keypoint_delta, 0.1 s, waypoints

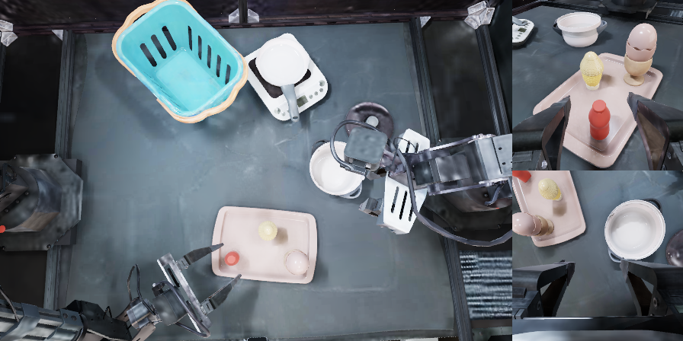R 198 557 76, -29 96 -2, 37 13 92, 52. L -49 662 -49, 82 22 52, 54 -1 -84, 61. Camera 739, 1 98 20, 100 -1 0

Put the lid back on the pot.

R576535566465490536477487521 L499498501502502495498503503
